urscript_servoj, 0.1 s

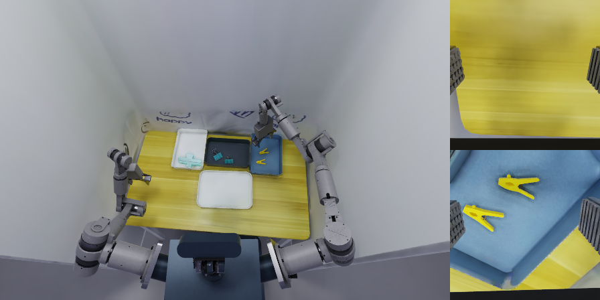R joints -17 77 56 -44 47 102 -6, 609 -250 135, 3 -15 -99, 57 -81 14, 78. L joints 42 93 -99 -107 -23 150 -28, 376 422 117, -2 -2 -100, -4 -100 2, 81. Camera -81 -48 1289, 49 2 -87, 0 -100 -2
servoj([-0.2999, 1.3359, 0.9790, -0.7707, 0.8221, 1.7791, -0.1019]) # right
rq_move(8) # right
servoj([0.7404, 1.6228, -1.7195, -1.8724, -0.4015, 2.6151, -0.4890]) # left
rq_move(0) # left

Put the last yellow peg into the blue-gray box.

halt
